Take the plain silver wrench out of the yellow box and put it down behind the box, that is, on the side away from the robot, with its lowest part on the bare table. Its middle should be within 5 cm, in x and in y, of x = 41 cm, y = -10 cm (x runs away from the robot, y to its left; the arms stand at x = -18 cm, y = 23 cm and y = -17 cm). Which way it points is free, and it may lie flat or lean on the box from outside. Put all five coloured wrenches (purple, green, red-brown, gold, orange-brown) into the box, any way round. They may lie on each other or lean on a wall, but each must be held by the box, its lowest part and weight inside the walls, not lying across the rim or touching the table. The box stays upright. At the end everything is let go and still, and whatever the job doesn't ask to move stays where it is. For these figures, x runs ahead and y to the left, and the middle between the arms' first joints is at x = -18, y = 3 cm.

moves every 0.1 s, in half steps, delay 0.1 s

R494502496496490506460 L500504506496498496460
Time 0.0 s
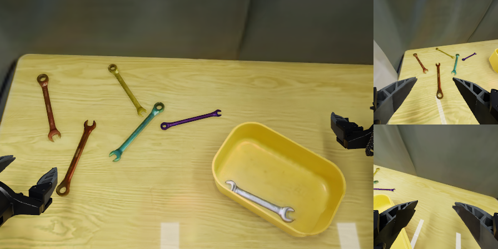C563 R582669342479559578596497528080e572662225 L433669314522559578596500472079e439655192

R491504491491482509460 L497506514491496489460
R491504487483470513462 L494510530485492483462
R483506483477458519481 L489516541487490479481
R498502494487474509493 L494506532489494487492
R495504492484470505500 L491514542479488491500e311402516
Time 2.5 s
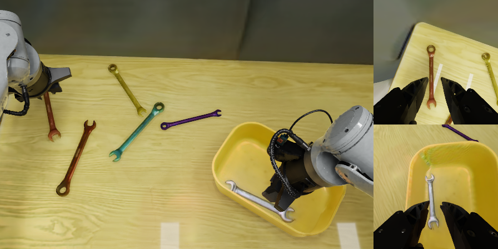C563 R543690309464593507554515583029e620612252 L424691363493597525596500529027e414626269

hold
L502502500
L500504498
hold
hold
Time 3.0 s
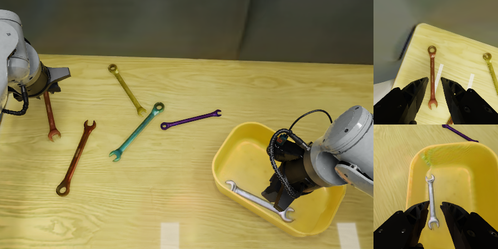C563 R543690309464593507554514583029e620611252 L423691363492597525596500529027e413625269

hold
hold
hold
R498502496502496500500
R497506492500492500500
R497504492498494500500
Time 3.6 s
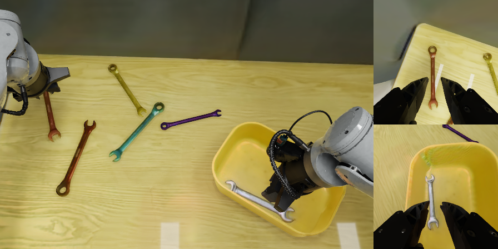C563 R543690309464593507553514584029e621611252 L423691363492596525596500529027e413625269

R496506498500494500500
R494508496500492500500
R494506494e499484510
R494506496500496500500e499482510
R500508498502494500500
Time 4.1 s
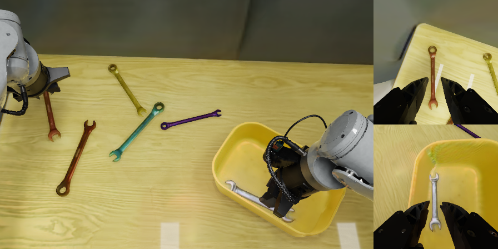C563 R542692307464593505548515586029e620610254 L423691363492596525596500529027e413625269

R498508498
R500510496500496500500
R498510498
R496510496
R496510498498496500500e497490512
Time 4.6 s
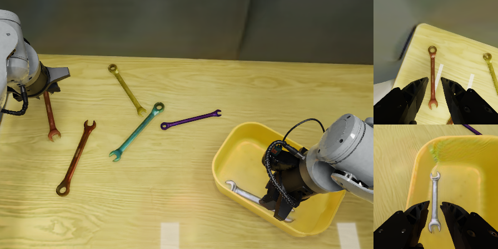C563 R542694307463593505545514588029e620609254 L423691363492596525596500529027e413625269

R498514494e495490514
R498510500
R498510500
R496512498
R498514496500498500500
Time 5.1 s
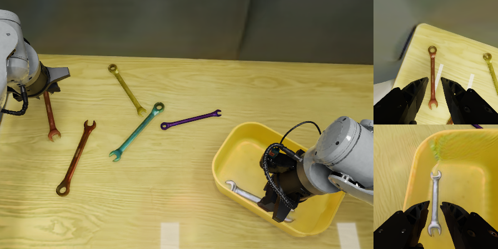C563 R541696306463593503544514589029e619608256 L423691363492596525596500529027e413625269

R498514496
R498514496
R498516496e495494510
R498512496e497490512
R500508500
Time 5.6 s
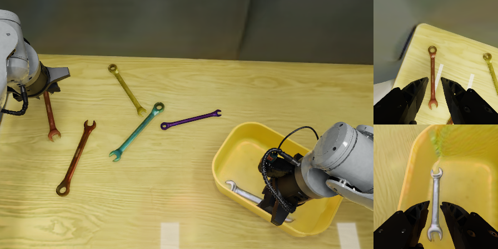C563 R541700305463593503543514589029e619608257 L423691363492596525596500529027e413625269

R498508502
R498512498
R500500500
R500500500
hold
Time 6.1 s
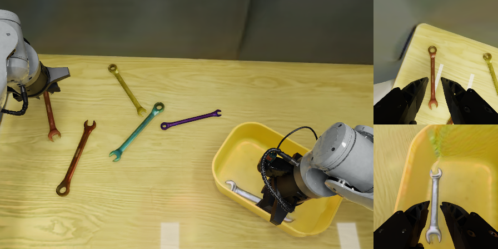C563 R541700306463593503543514589028e619607258 L423691363492596525596500529027e413625269

hold
hold
hold
R500504500500500500472
R500506500502500500472
R500504498502500500486
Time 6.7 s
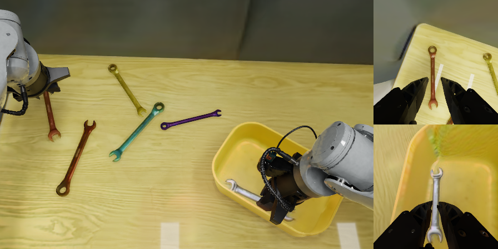C563 R541700306463593503543514589015e619607258 L423691363492596525596500529027e413625269

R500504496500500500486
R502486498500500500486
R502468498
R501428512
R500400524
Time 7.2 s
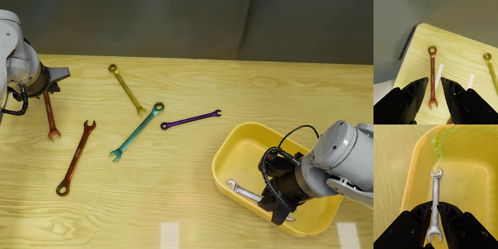C563 R541696305464593503543514589015e619606258 L423691363492596525596500529027e413625269

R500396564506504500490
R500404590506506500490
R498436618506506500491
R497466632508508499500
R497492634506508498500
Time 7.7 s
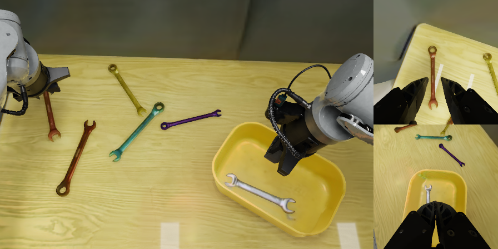C563 R541677324464593506547513588000e617600263 L423691363492596525596500529027e413625269

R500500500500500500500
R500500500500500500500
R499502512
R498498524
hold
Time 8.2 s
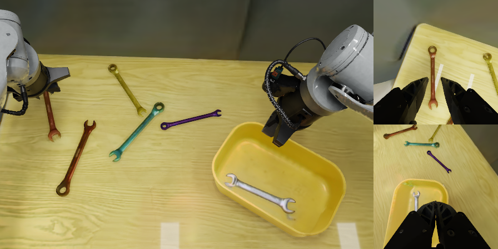C563 R541676334464593508548511587000e612600269 L423691363492596525596500529027e413625269

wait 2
R499508484504498500527
R498518468506496500527
R498540434508494503519
R498552414512492503500
R498554406510492503500
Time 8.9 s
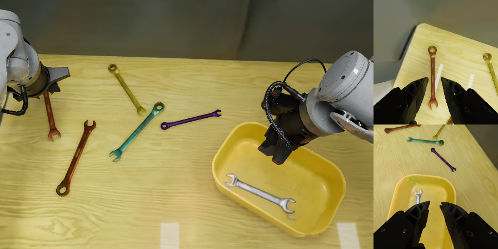C563 R541683324463592514545504589027e616602263 L423691363492596525596500529027e413625269

R498548416508494503500
R498536436506496502500
R499526452502496500500
R502514476
R501506492
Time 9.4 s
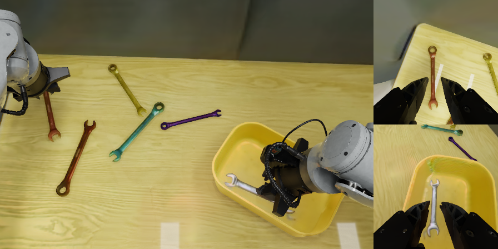C563 R540690311462591517541500591027e621604254 L423691363492596525596500529027e413625269

hold
hold
R502518498
R504534498
R502542496
R500540496
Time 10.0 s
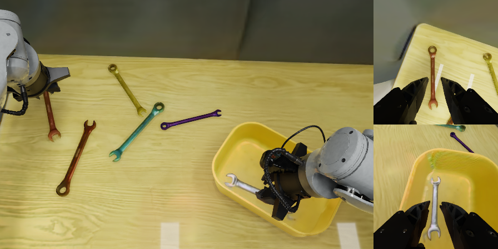C563 R540694311462591518541500591027e621605254 L423691363492596525596500529027e413625269

R500532496
R500524496
R500516500
R500512500
R500508500
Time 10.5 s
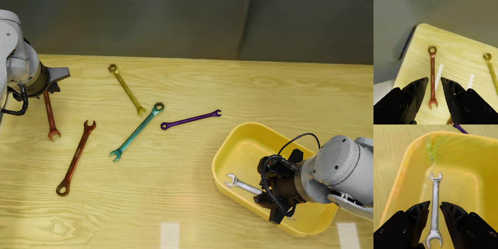C563 R540700311462591517541500591027e620608255 L423691363492596525596500529027e413625269

R500504498
hold
hold
R500504498500498500474
R500504498500498500474
R500504496500500500486
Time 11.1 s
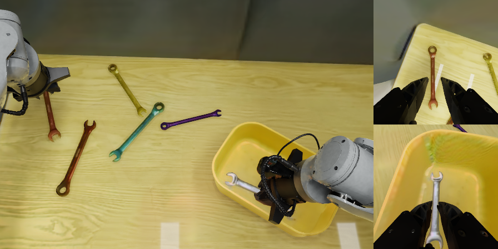C563 R540701311461591518541500591015e620608255 L423691363492596525596500529027e413625269

R500504496500500500487
R500486496498500500487
R502468496
R501426510
R499396522
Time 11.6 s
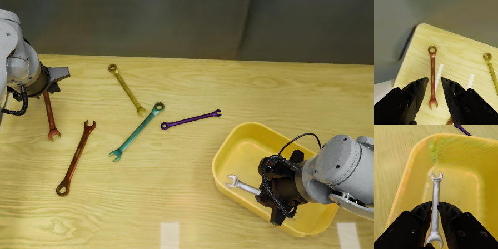C563 R541697309462591515541502591015e620606255 L423691363492596525596500529027e413625269

R496390558506504502490
R496398586506506502490
R496432618506508500490
R493462634504510500490
R495488636502512500490
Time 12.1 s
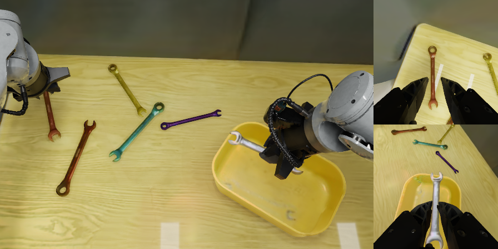C563 R540677327462591518545501589015e617602261 L423691363492596525596500529027e413625269

R495498638502512500490
R495502632502510500490
R496504626502510498490
R497502608502508498490
R496500590502508500490
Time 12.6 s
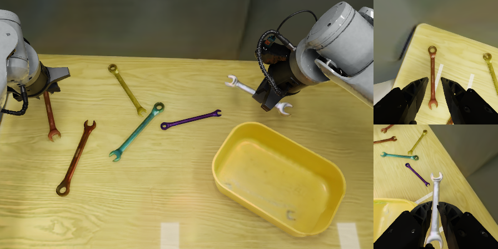C563 R539678361464591522553501585015e601602280 L423691363492596525596500529027e413625269

R500498564502506500490
R499496546
R498496524
R499494510
R500494504
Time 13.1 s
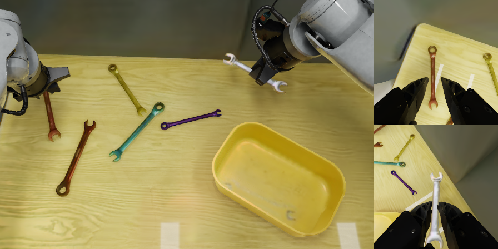C563 R539679370465591523556501583015e592602286 L423691363492596525596500529027e413625269

R500494504
R500494504
R498494504
R498496502
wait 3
R500518498 L498512500500498500500
R500540494 L494524500
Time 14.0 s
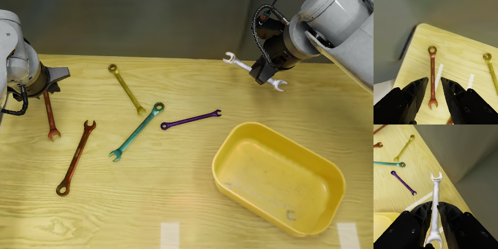C563 R538679371465591524555500583015e591603286 L423691363492596525596500529027e413625269

R501574490 L494536496498498500500
R501596492 L498542496e500492504
R501588492 L500536496e498488506
R503568492 L492524497
R500544496 L494516500
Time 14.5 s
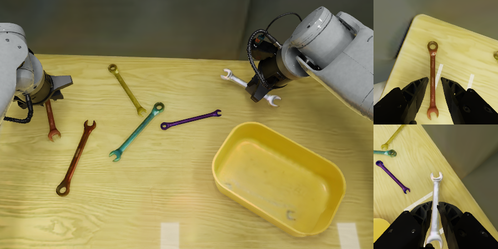C563 R538695370464590524555500583015e588610286 L423699363493597525595500530027e413625270

R502534496 L500514500
R502522496 L504512500
R502518496 L502512498e496484506
R500512498 L502508498e494484506
R500508496 L492500499
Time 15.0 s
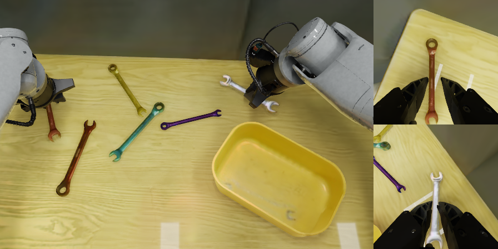C563 R538700370464590524556500583015e586613286 L423702363493597525595499530027e413624270

R500504496
R502504496
R504506498
R504506498
R502504498
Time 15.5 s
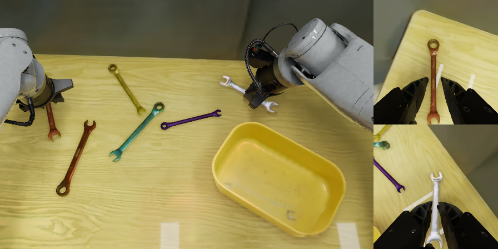C563 R539701370465590524556500583015e585613286 L422702363492597525595500530027e413623271

hold
hold
hold
R498500500500500500514 L500502500500498500473
R498500500500500500514 L500504500500498500473
R500490500500500500511 L502504500500500500487
